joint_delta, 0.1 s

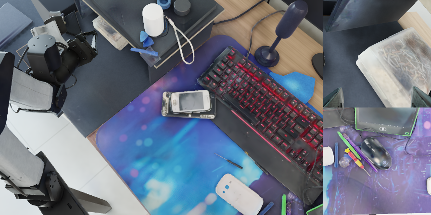R joints -13 78 97 -84 -6 -11, 276 -278 311, 44 0 -90, -2 -100 -1, 98. L joints 46 101 24 55 13 -33, 311 492 77, 79 49 -36, 60 -55 58, 58. Camera 159 8 746, 24 27 -93, 75 -66 0

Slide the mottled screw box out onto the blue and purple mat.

L502506502499501500499
